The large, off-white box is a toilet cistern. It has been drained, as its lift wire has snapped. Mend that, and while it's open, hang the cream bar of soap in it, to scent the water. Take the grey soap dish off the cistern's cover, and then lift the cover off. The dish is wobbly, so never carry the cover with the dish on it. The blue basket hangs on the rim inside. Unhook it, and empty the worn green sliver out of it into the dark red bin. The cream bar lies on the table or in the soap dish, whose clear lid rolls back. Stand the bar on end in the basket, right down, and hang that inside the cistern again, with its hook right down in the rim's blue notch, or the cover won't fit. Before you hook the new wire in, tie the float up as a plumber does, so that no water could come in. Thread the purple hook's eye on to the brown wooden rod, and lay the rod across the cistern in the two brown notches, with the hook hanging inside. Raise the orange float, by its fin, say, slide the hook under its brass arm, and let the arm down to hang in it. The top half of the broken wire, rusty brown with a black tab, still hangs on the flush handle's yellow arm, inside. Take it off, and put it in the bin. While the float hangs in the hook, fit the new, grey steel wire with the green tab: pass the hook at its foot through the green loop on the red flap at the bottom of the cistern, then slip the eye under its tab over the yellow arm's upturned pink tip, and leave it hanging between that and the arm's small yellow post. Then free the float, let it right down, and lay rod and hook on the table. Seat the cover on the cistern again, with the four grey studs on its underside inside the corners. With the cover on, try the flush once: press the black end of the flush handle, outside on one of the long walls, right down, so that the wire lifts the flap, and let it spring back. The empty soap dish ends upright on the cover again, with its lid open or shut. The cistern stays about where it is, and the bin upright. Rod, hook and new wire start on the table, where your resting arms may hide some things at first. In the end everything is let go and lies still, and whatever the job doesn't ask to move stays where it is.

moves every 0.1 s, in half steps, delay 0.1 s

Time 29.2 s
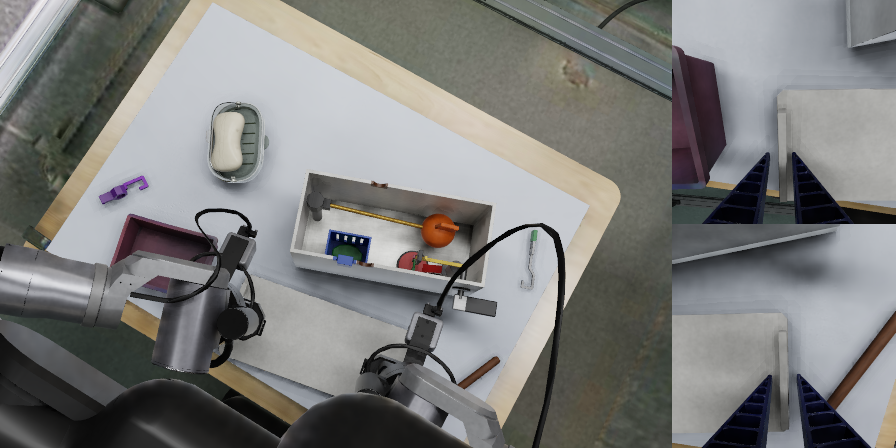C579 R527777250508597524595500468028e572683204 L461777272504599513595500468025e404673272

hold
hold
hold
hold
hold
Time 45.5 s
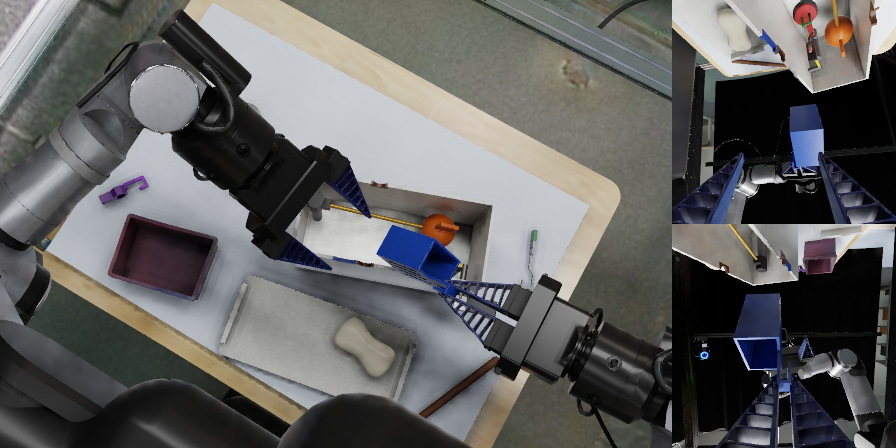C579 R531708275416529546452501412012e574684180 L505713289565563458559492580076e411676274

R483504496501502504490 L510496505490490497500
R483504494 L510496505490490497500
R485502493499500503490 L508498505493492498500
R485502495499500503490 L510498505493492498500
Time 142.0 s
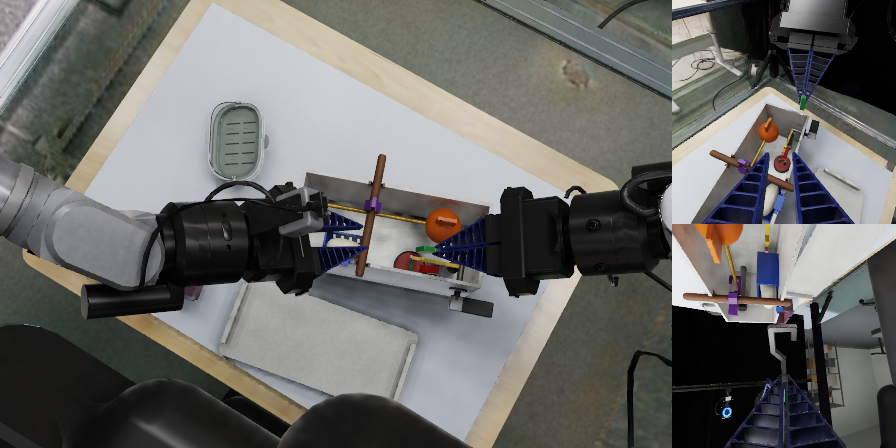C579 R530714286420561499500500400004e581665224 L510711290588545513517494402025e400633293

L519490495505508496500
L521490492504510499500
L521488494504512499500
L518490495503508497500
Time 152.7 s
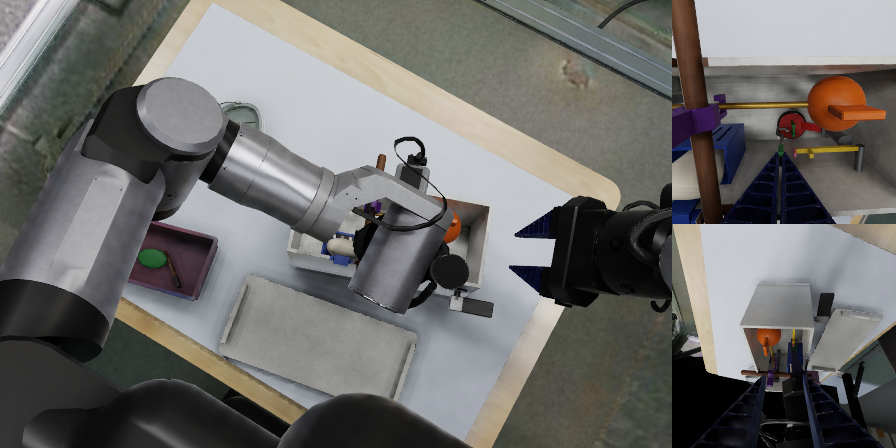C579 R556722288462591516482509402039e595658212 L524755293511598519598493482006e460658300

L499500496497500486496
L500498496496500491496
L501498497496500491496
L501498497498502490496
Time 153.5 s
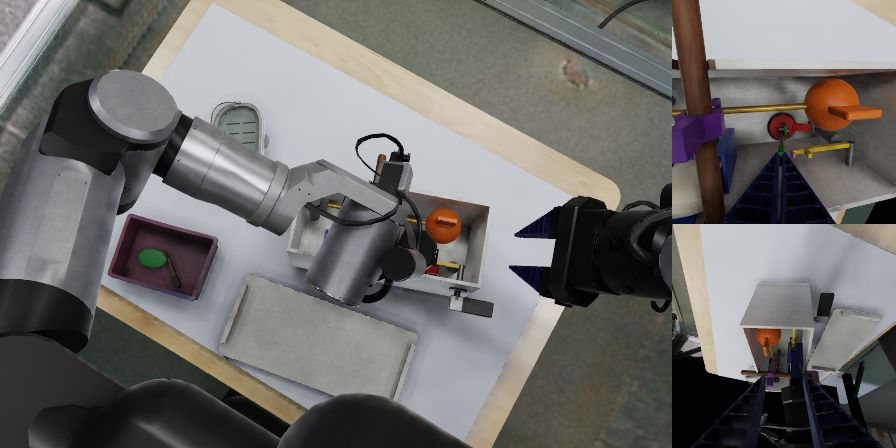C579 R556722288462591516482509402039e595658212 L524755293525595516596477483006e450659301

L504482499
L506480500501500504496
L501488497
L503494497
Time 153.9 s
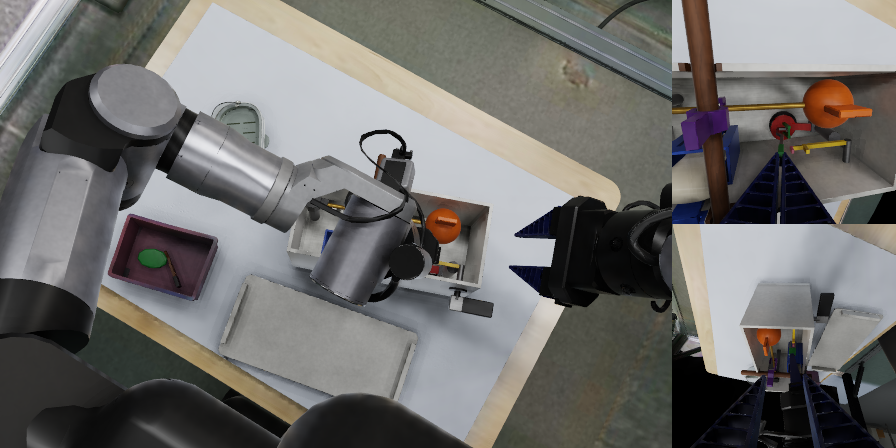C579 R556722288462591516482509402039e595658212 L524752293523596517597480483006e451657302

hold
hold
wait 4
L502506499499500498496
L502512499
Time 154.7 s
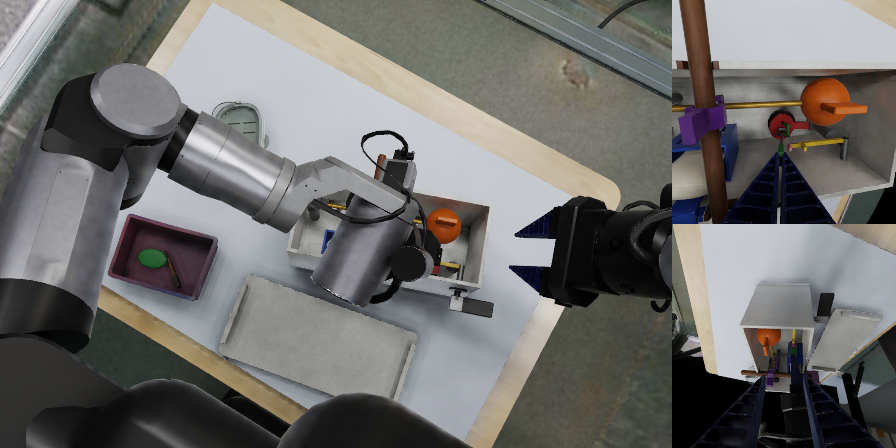C579 R556722288462591516482509402039e595658212 L524752292523596516596479483006e451657302

L498516501499500498496
L498518501
L498512501500500496496
L500506500499500492496
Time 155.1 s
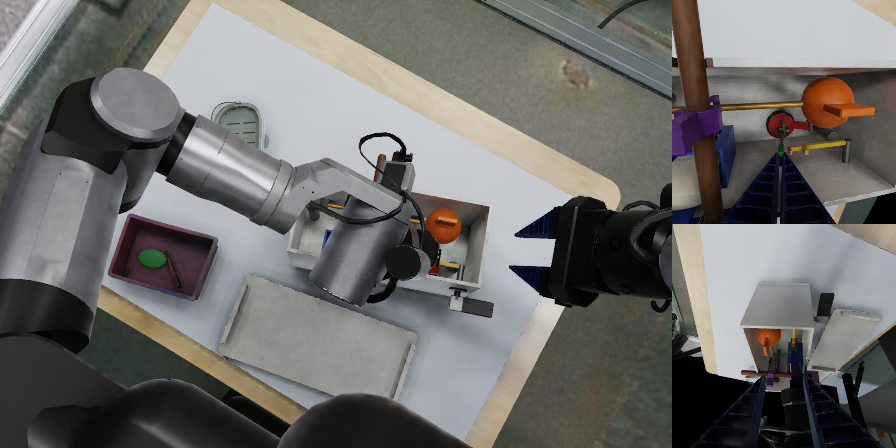C579 R556722288462591516482509402039e595658212 L524754293525596516596478483006e450658301

L497502499499502492496
L499500498499502492496
L501494497499500498496
L499490498
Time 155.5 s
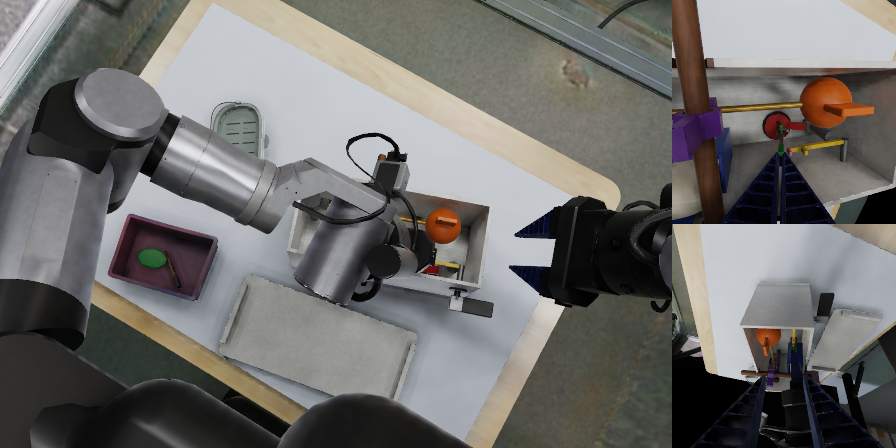C579 R556722288462591516482509402039e595658212 L524754293530594515595473483006e447659301

L504484499501500504496
L499486498500500506496
L504490499
L504496499
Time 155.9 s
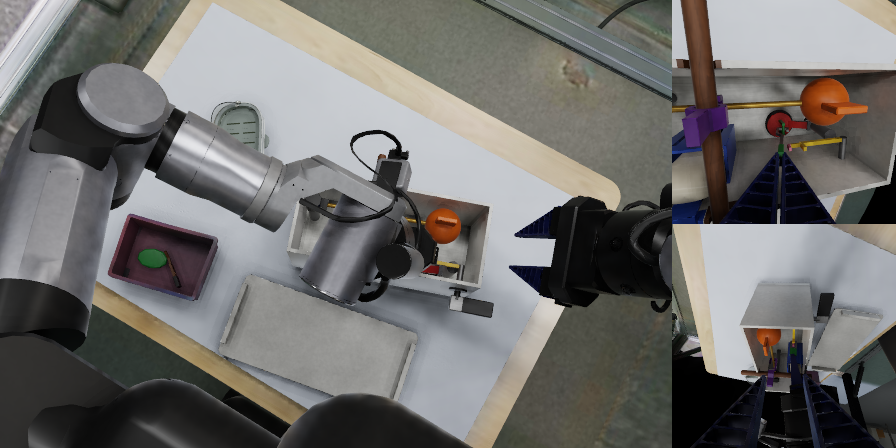C579 R556722288462591516482509402039e595658212 L524752293527595516596476483006e448657302

hold
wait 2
L504500499501502504496
L504500499502502506496
L504500500502500506496
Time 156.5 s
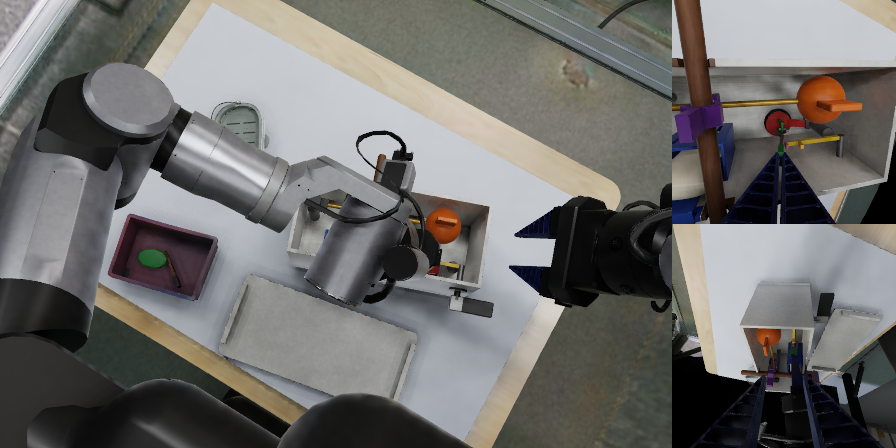C579 R556722288462591516482509402039e595658212 L525751292525595516596478482006e450657302

L503498501501500508496
L504496500502500510496
L509496501502500510496
L513496501502500512496
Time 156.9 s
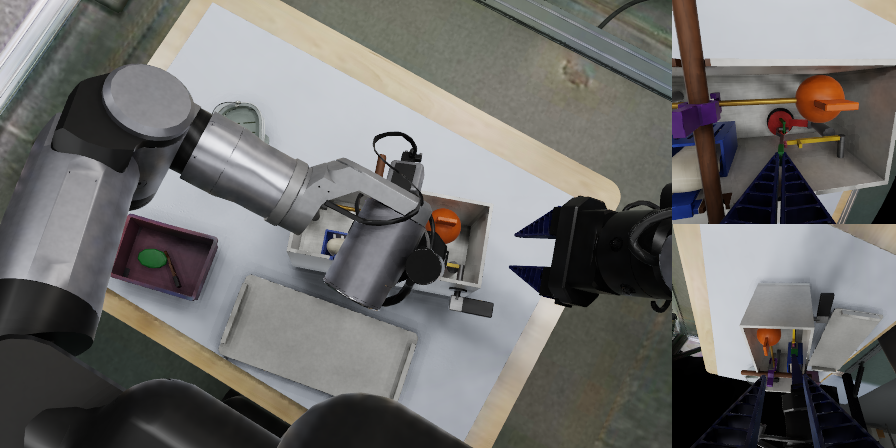C579 R556722288462591516482509402039e595658212 L525751292519597517597484482006e455657301

L515498501503500514496
L521498498505500513496
L523496500504500511496
L523496500502502512496
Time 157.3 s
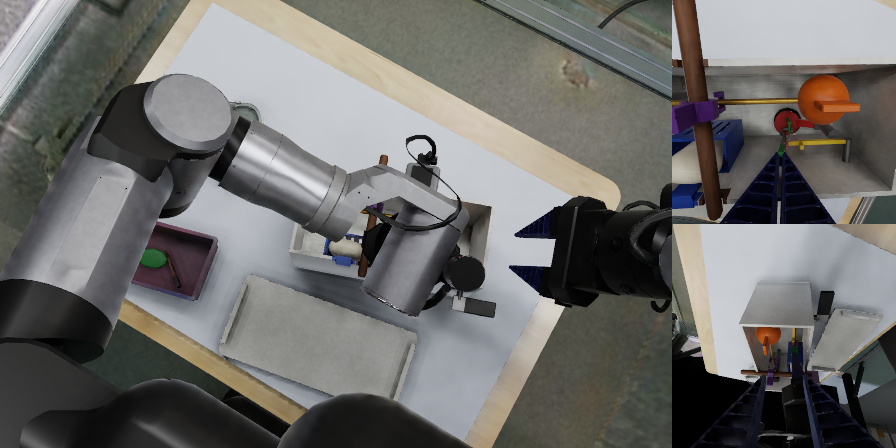C579 R556722288462591516482509402039e595658212 L527751291506598519598497482006e465656299

L518496502503500507496
L513502501
L510508503
L507510502
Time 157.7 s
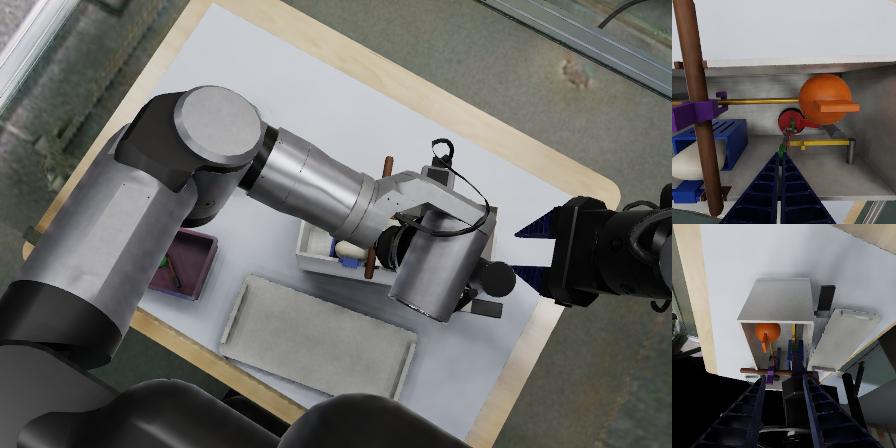C579 R556722288462591516482509402039e595658212 L528751291502598520598501482006e470656297

L504506500
L504502499
L504502500
L504502500
L504502500
L504502499
L504502499
L504502500
L504502500
L504502499
L504502499
L504502499
L504502500
L504500499498500490496
L504500499495500482496
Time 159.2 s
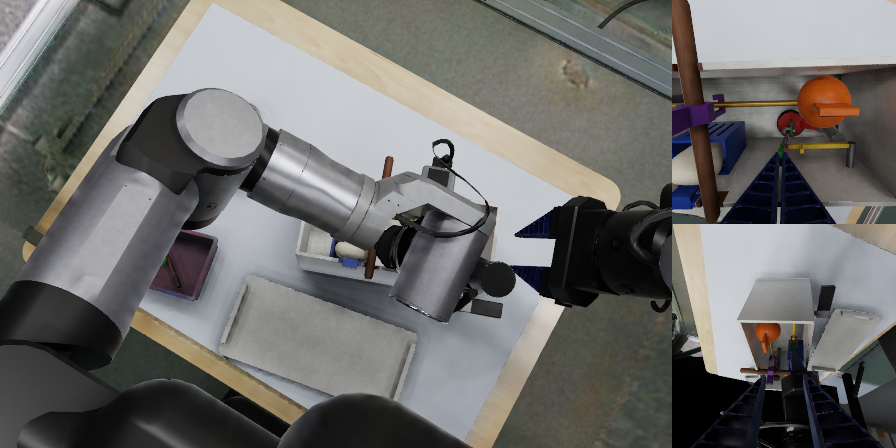C579 R556722288462591516482509402039e595658212 L529752292503598520598500482006e469657297

L504500499497500480496
L502500499497500480496
L503498497497500480496
L503498497497498480496
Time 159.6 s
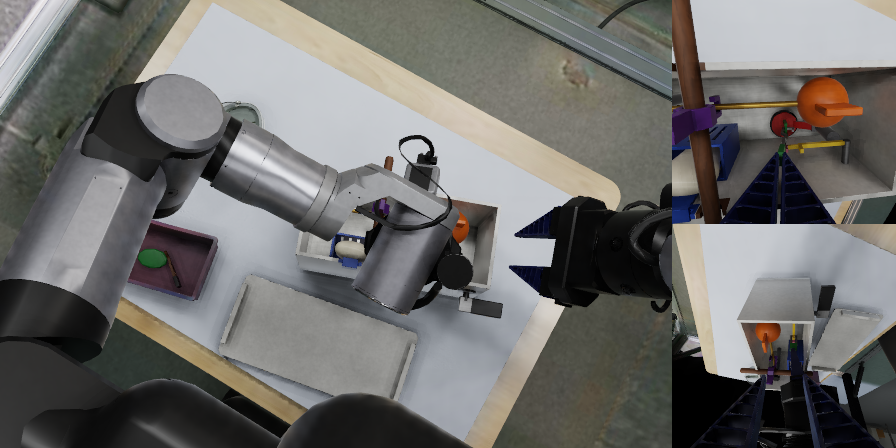C579 R556722288462591516482509402039e595658212 L528752292516597518598487483006e460657300

L503496497498500488496
L503492497
L504490499501500502496
L504490500
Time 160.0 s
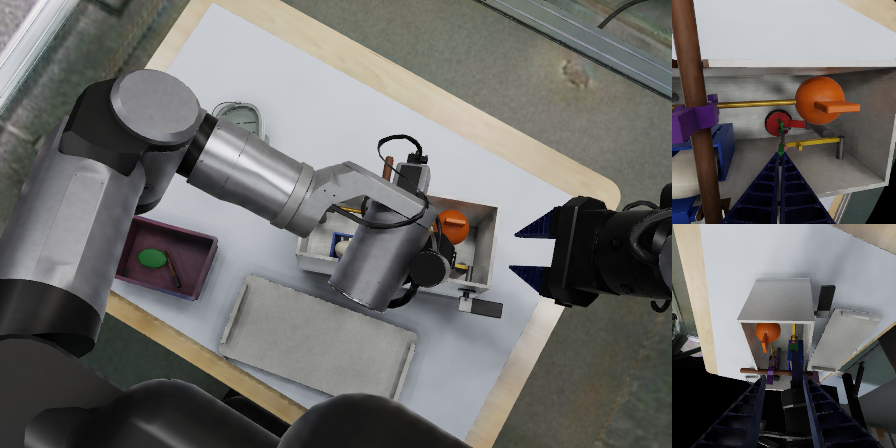C579 R556722288462591516482509402039e595658212 L528751292522596517597481483005e456657301

L503496501
hold
hold
hold
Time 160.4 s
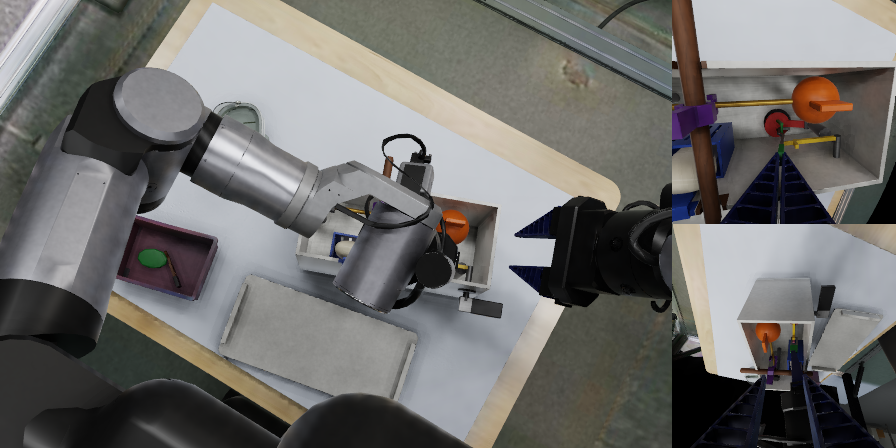C579 R556722288462591516482509402039e595658212 L529750291522596517597481483005e457657301

L500500500500500504496
L504500500501500508496
L508498499502500510496
L508500499502500510496
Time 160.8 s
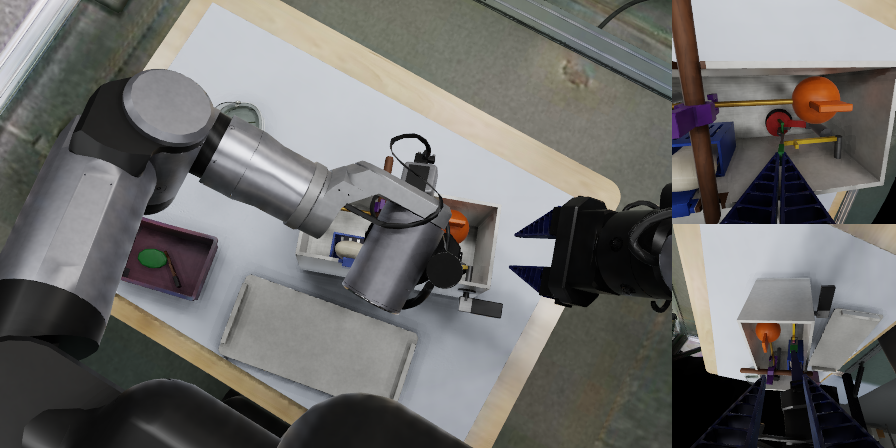C579 R556722288462591516482509402039e595658212 L529750291518597517597485483005e460657300

L508500499502500512496
L511500500504500516496
L513500499504500516496
L511500500504500516496
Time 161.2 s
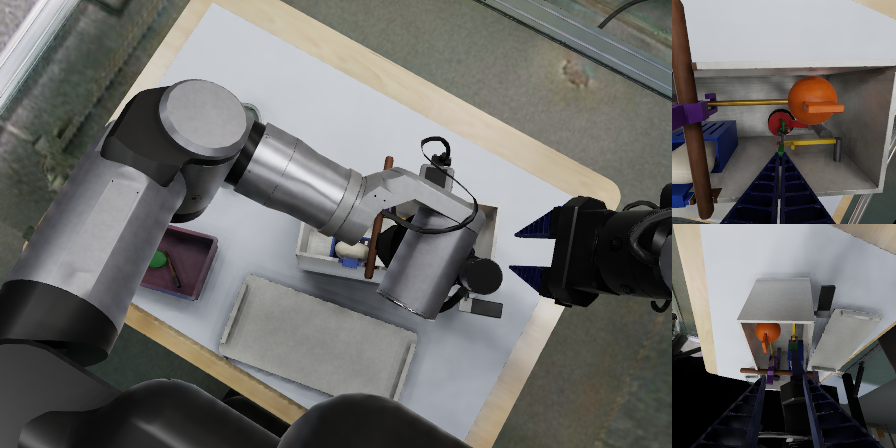C579 R556722288462591516482509402039e595658212 L531750291507598520598496483005e468656298

L504506500502500510496
L503512501
L498514501
L498508501
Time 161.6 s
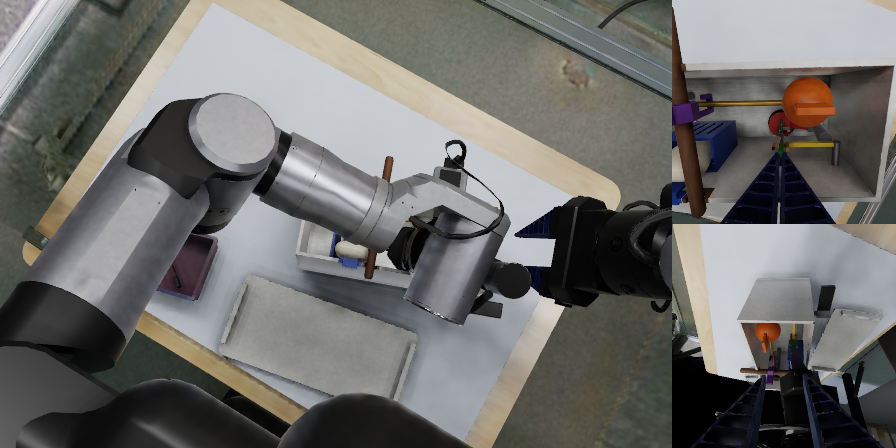C579 R556722288462591516482509402039e595658212 L532751291503598520599501483005e473656295

L498504501
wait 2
L498504501
L496508501
L496506501500500500518
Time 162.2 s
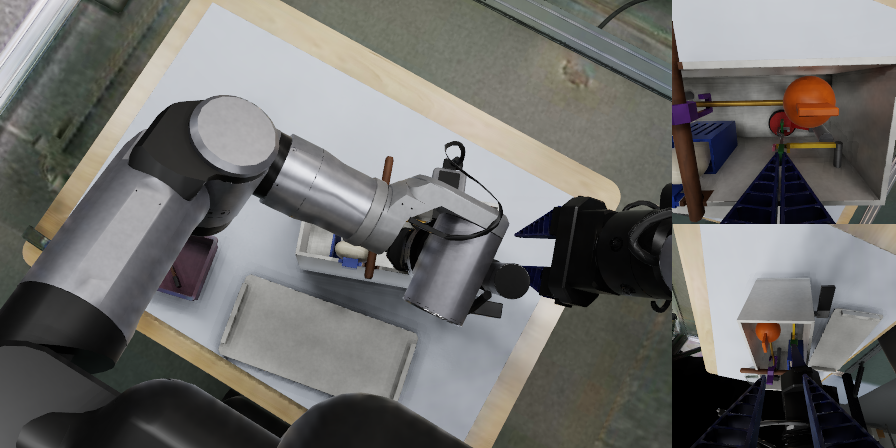C579 R556722288462591516482509402039e595658212 L532752291503598520599501483005e473657295

L498504501500500500518
L499502503500500500513
hold
hold
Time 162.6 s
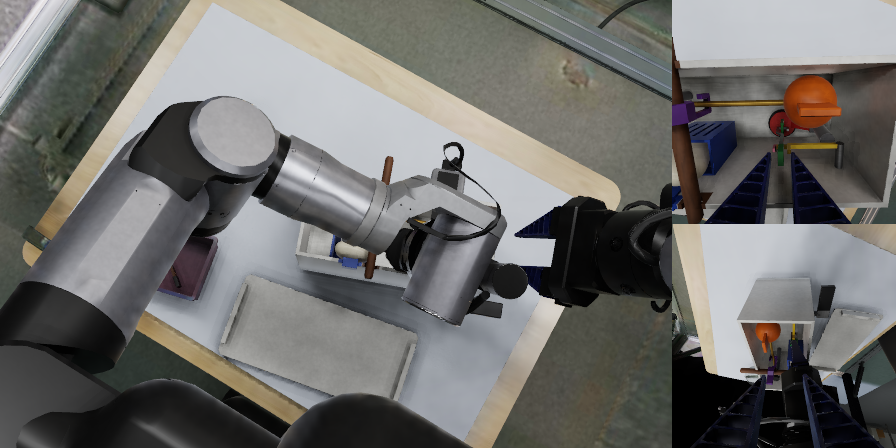C579 R556722288462591516482509402039e595658212 L532752291503598520599501483022e472656296

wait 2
R500500500500500500492 L498470501
R500500500500500500492 L498440501
R500500500500500500488 L504434499
R487514511502500495492 L480450503497500486506
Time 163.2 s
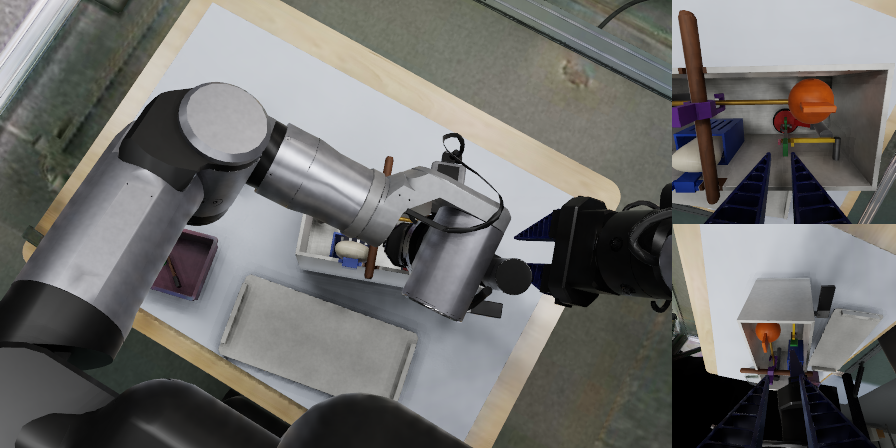C579 R556722288462591516482509402028e594658213 L531744292502598520599501483022e468653299

R476528522506500489495 L456458508497500475506
R472520517506498493500 L459474505497502482500
R471524520505500492500 L466486494495504482500e417504512
R467534525508502486500 L461490504496502478500e402506507
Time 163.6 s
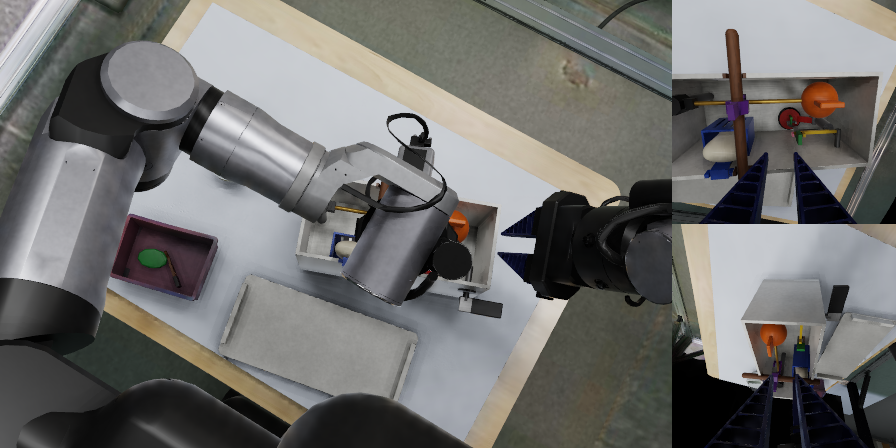C579 R553726291468593519482514403024e593660214 L524738294515597519598488483028e455650304

R459532522508498488500 L455494504495500481500
R477516513504498494500 L476496499496500491500
R481514512502500495500 L482496498497500493500
R484516515503500492500 L483494500498502488500
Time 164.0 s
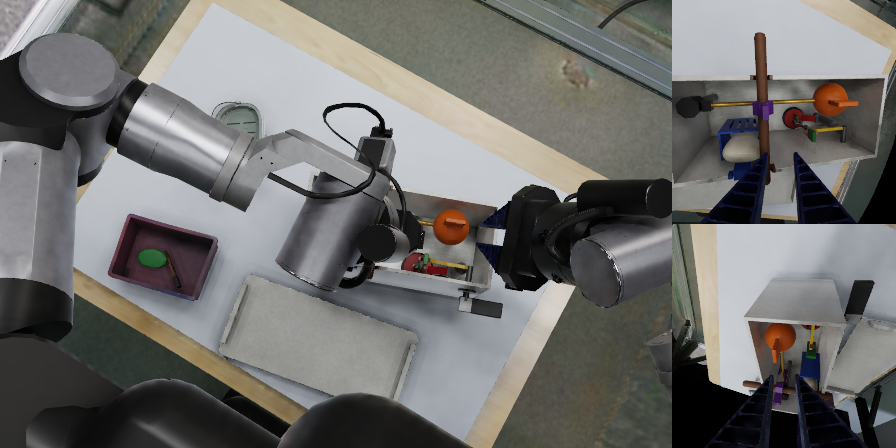C579 R548732295475594523483519403024e589663217 L517737295526595517596477484028e440650305

R479516512504498494500 L477496502498500490500
R485510512502500495500 L485496499499500492500
R486508508503500497500 L487496501500500494500
R488508509 L489498500498500494500
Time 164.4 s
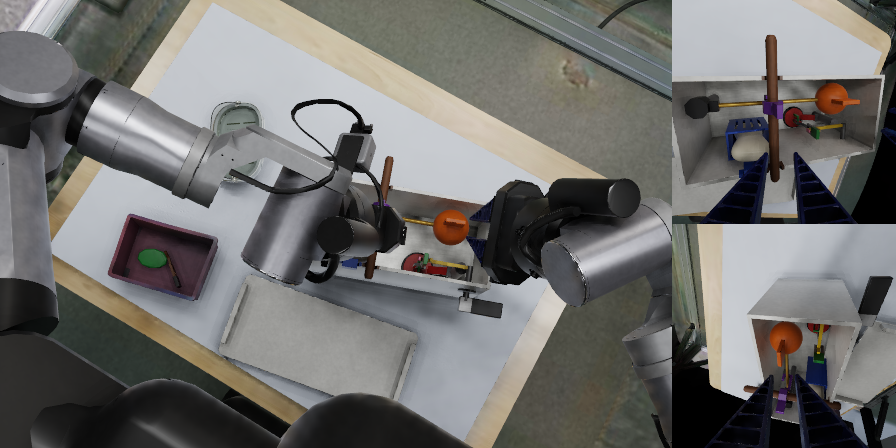C579 R545735298479594525483522404024e587664219 L513737296532593516594471484028e432648305

R488510507501500497500 L491498499498500494500
R490510506500500496500 L490496502500500494500
R490508506503500497500 L489496500
R491504505 L493498498499500496500
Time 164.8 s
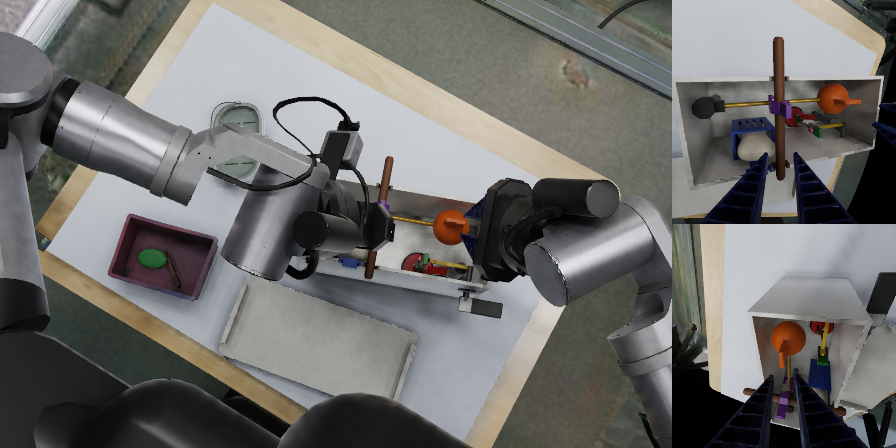C579 R544737299482595527484524404024e585665220 L510736297535592515593467485028e427647304

R492502501
R494500502
L504498499
L504498499
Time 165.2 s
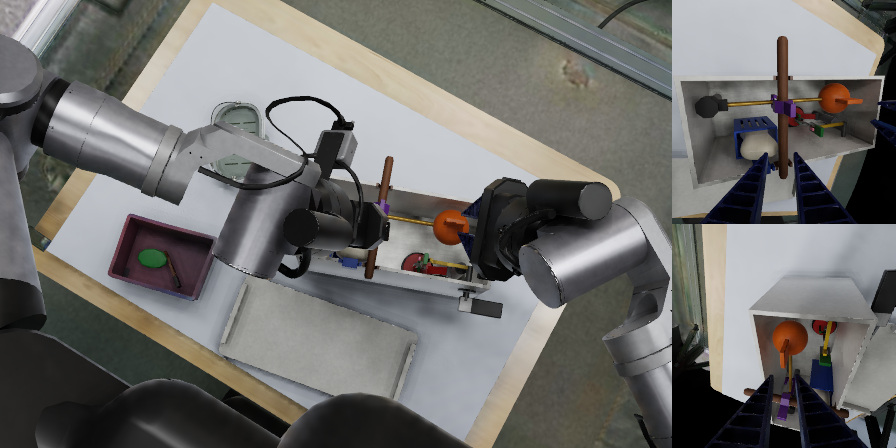C579 R543737299482594527484525404024e585665220 L510736297536592515593466485028e425647304

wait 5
R500516504 L507514502
R498530507 L512528504
R497532503 L508532505
R499526503 L506526504
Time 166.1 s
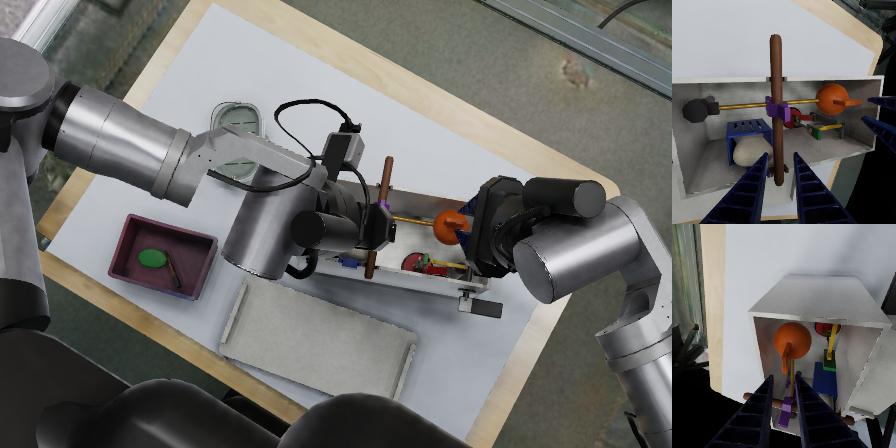C579 R542740301482594528484525405024e583666221 L513739297537592515592465484028e427649303

R499520503 L503520503
R498518501 L501518504
R498516501 L501516504
R498514501 L501516504
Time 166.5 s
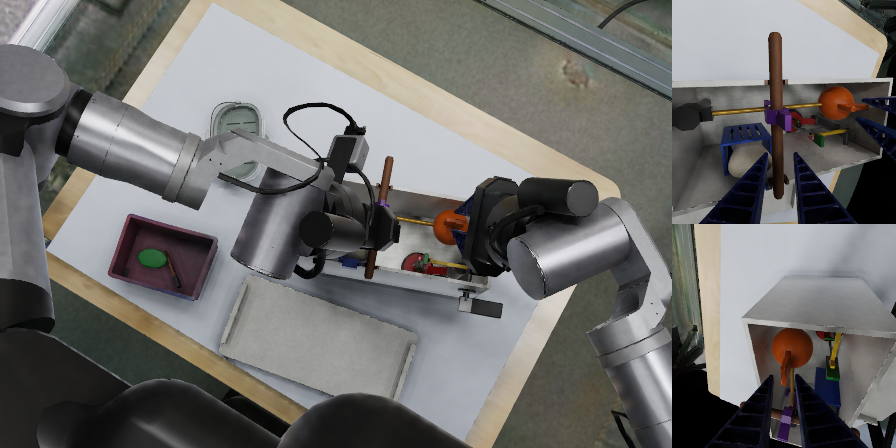C579 R542744302482594528484525404024e581667221 L514743297537592515592465484028e429652303

R498514501 L501516504
R496514501 L501516504
R498510501 L501512502
R500506500498498501494 L498508501501500502494
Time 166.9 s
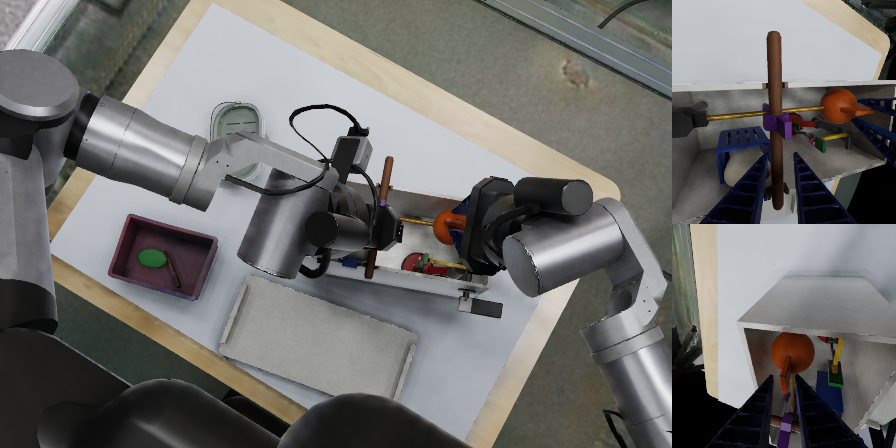C579 R541747302482594527484525404024e580668222 L515745298537592515592465484028e430653302

R502502499499498503494 L496504501501500502494
R500500500501500502488 L496502501500500500488
R502500499500502500490 L497502503500500500488
R501500497500500500492 L496502501500500500490
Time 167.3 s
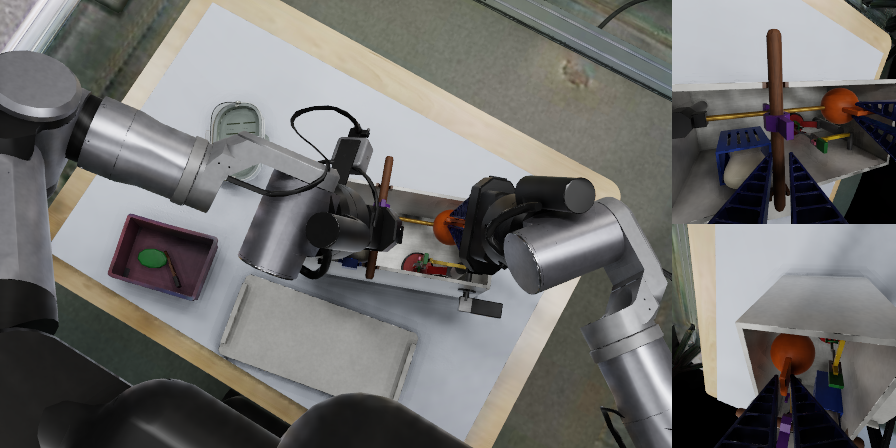C579 R541747302481594527484524404010e580668222 L514746298537592515593466484014e430653302

R502500499500500500494 L501500502500500500493
R502500499500500500495 L501500502500500500493
R502500499500500500495 L501500502500500500495
R502500499500500500504 L501500502500500500495
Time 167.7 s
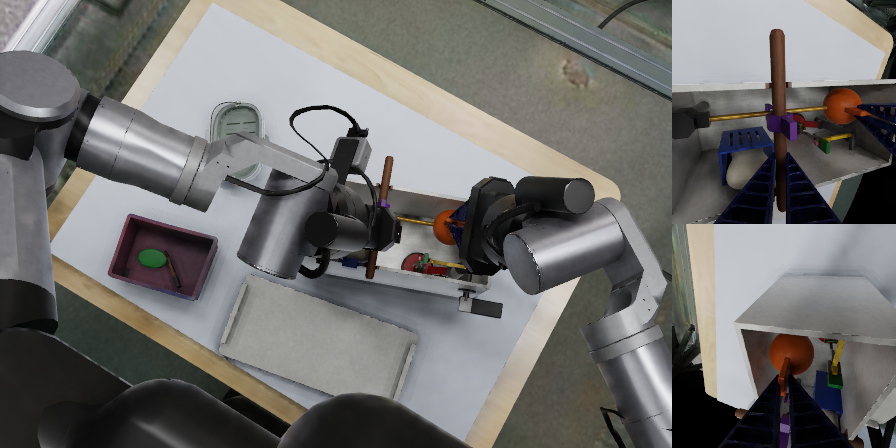C579 R541747302481594527484524404010e580668222 L514746298537592515593466484012e430653302

L501500502500500500504
hold
hold
hold
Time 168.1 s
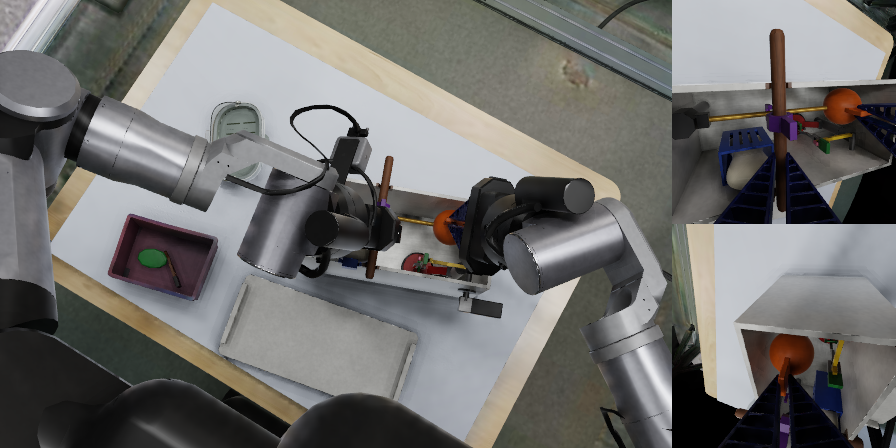C579 R541747302481594527484524404010e580668222 L514746298537592514593466484012e430653302

R498482501499502492500
R492464501499504485500
R488460502499502485500
R487466505498500488500
R489472504498500490500
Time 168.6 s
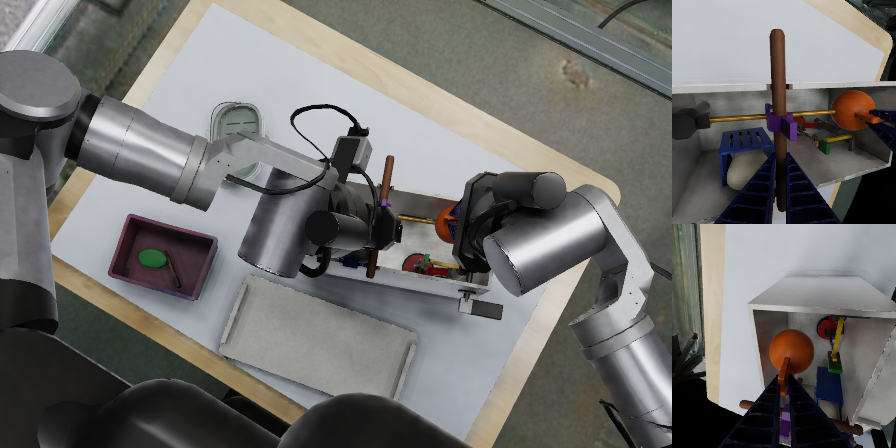C579 R540741302490596526484524404010e580666225 L515746298537592514592465484012e430653302

R493484503 L498500494
R497494503 L498498488
L497498482
L497500482
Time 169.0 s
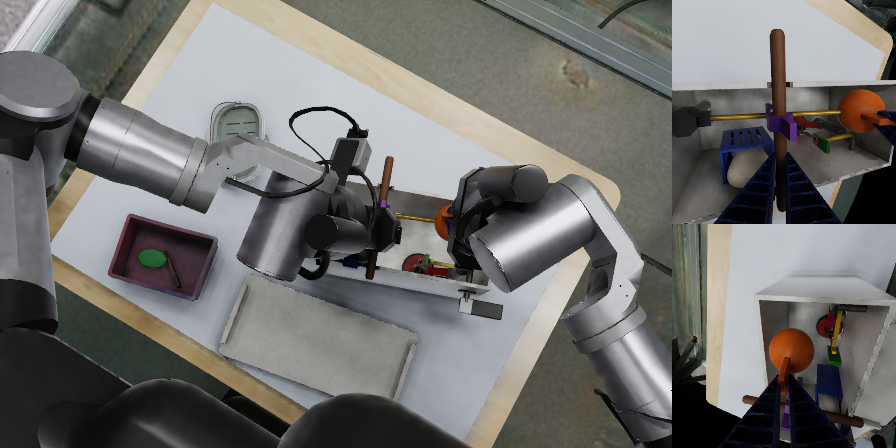C579 R539739302493596525484524404010e579665227 L514746297537592515593466484012e430653302

L499500485
L497500486
L496500484
L496502484
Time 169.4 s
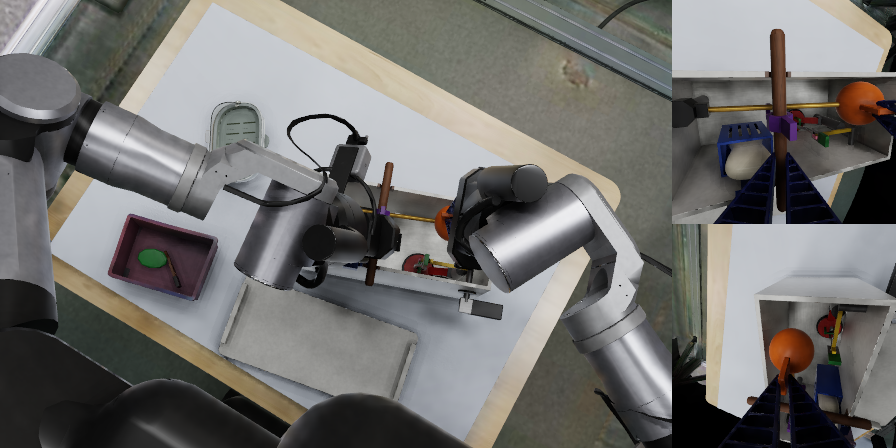C579 R539739302493597525485524404010e579665227 L514745295537592515592466484012e430654302

L498502488
L497502493
L499500496
L499500496
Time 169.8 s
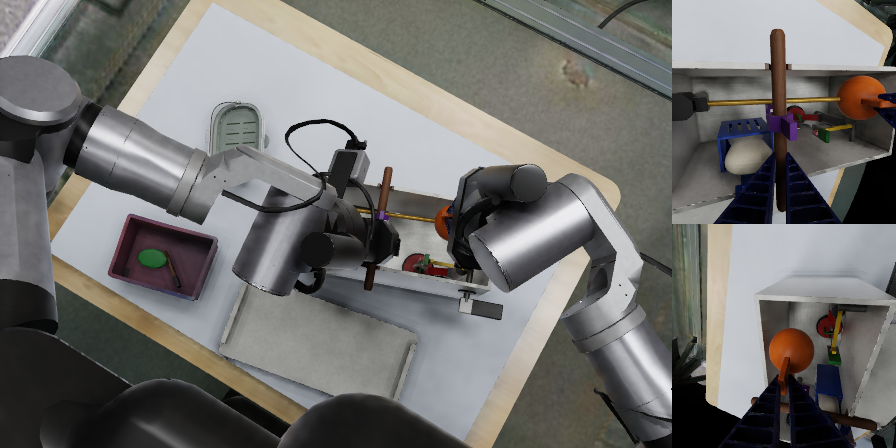C579 R539739302493597525485524404010e579665227 L514745294537592515592466484012e430654302

L499500496
L499500496
L499500496
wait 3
R504518499503498507500 L499494498
R512538498504498516500 L499484498
R516552492501498519500 L501476502
R514554491500496517500 L501474504
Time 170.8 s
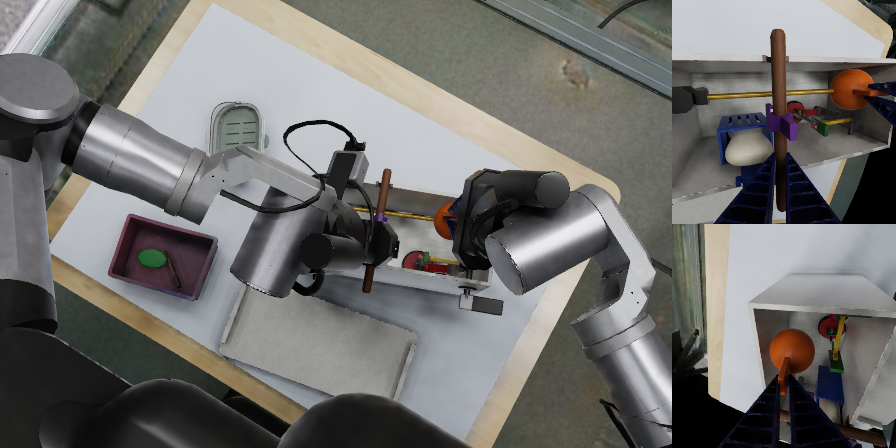C579 R541744303484595528485526405010e580667223 L513743293536592514593466484012e429653302

R511552489500498517500 L500470504
R509550490500498517500 L499464503
R507540491499498513500 L500458504
R505528492497500508500 L499458503
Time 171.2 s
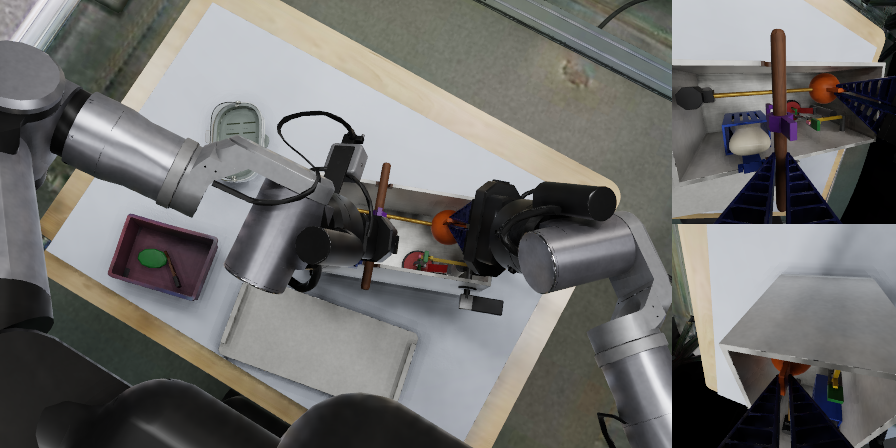C579 R542752303473592529485526405010e579670221 L513737293536592514593466484012e428650303

R503520492 L500466504503500501500
R503516492499500503500 L499474503
R503512492 L499476503
R503510492499500503500 L499480503
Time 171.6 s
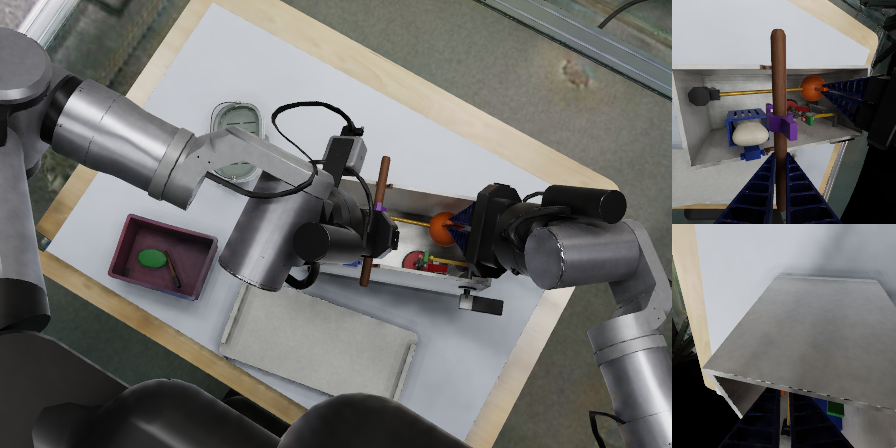C579 R542755303470591529484525405010e577671221 L512731294535592515593467484012e428646305

R503510492 L501482504e495500498
R502510493497500503500 L501484502e495500498
R503510492 L498486501
R503510492499498503500 L498486501
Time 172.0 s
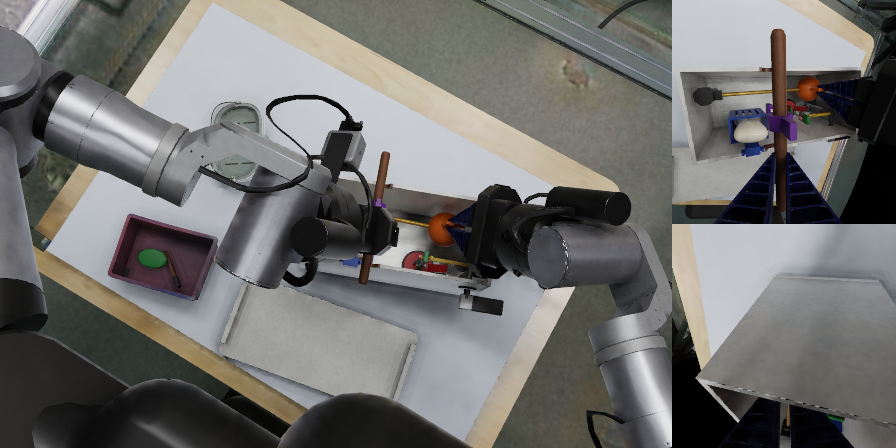C579 R542756303469591529484525405010e577672221 L512728294535592515593467484012e427645305

R503508492 L500486504
R503508492 L501492504
R503506492 L501498502
R503506492 L503498501
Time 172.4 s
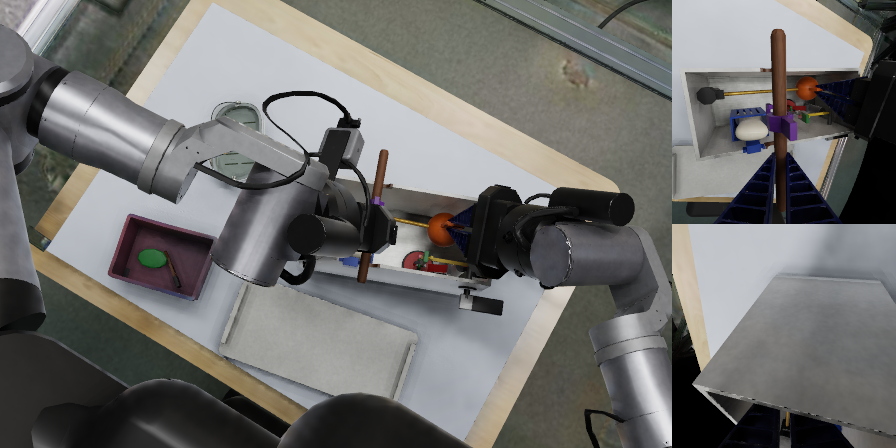C579 R542757303468590529484525405010e577672221 L511726294536592515593467484012e426644305

R503506492
R503506492
R503504492
R503504492
R502504493
R502504493
R503504492
R503504492
R502504493
R502504493
R502504493498500501514
R503504492498500501512
R502504493497500499507
R501504491
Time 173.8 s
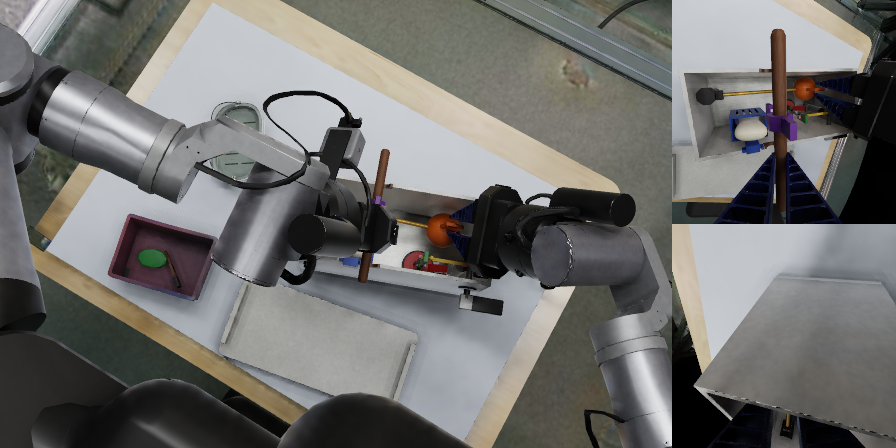C579 R543757303468590529484525405021e577672221 L511726294536592515593467484012e426644305

R499504492
R499504492
R509478484 L487502527500500504500
R519450476 L476502554500500506500
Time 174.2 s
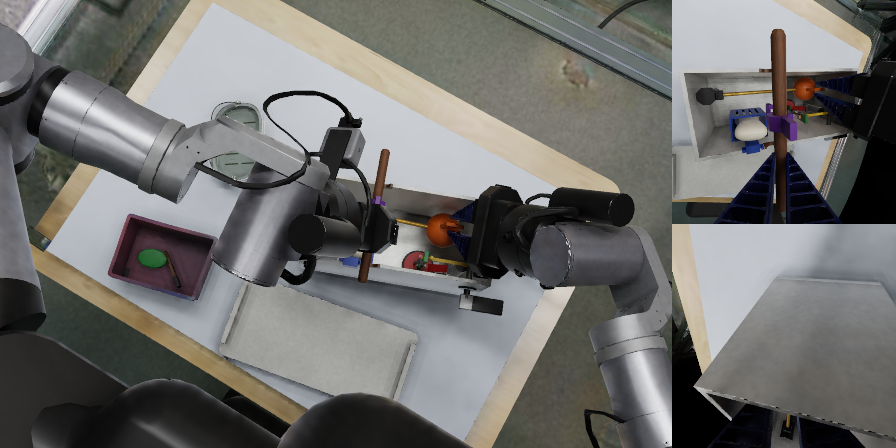C579 R543756303468590529484525405021e578671221 L511726294535592515593467483012e426643305

R524436474 L472500573502496506500
R511460479 L482500543
R506466476500496500508 L480500544501498504500
R506456466497492499508 L474502555500500506500
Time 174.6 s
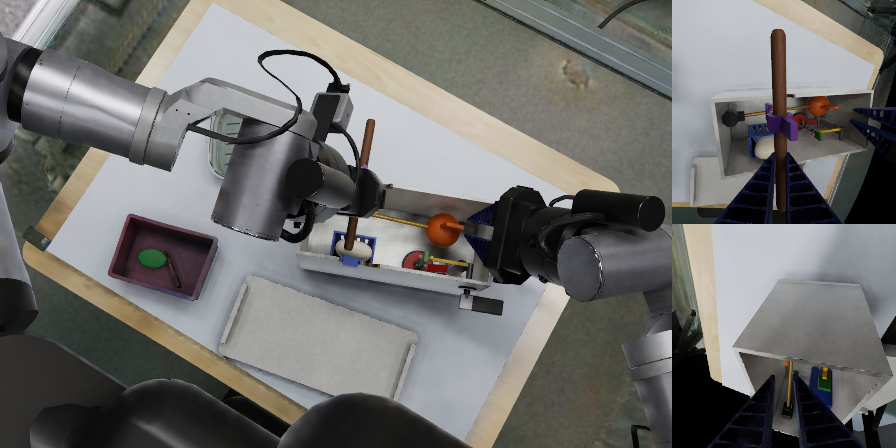C579 R547745299469590529485526405024e585668215 L506726305531594515594471483012e423639305

R512446463499490496505 L468500574503498507500
R504468477499494498500 L483500545
R493490477500488494500 L483500545503498503500e492500497
R485500465498480490500 L476502554502500506500
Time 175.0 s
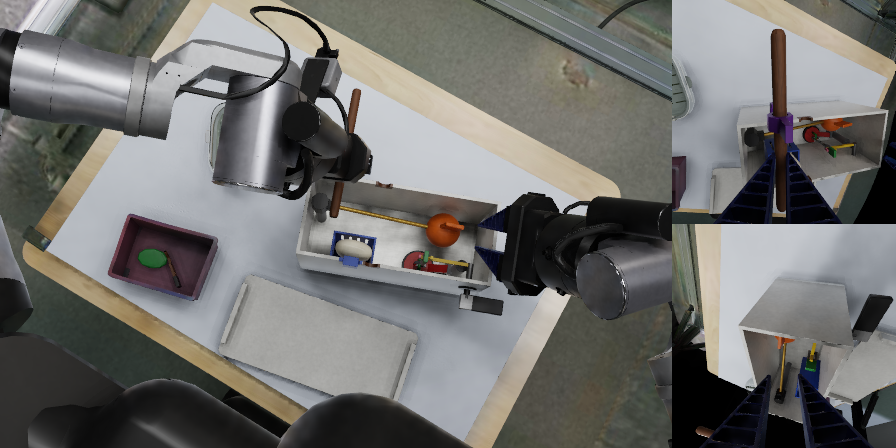C579 R548738295470591528490527404029e590665212 L502727316528595516595475483012e421636305

R483500461499476487500 L466504569501496508500
R490502474499486492500e499506492 L478502543
R490504474500486494500e497508493 L482510543
R483506466499480492500 L479524551501500504500
